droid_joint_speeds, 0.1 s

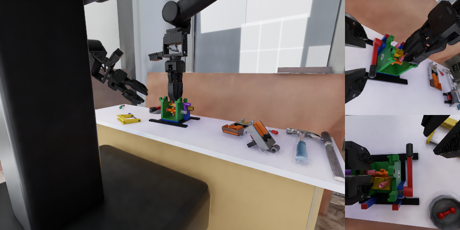R joints -74 -11 112 -95 -68 68 -2, 285 -23 107, -2 -2 -100, 100 5 -2, 10. L joints -32 62 -109 -111 8 5 33, 220 104 111, 57 -59 -58, -82 -33 -47, 40. Camera -368 -459 231, 80 55 -25, 57 -82 0

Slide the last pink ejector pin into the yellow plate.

[-0.01, 0.02, -0.02, 0.07, -0.04, 0.01, 0.00, 1.00, 0.00, 0.00, 0.00, 0.00, 0.00, 0.00, 0.00, 0.50]
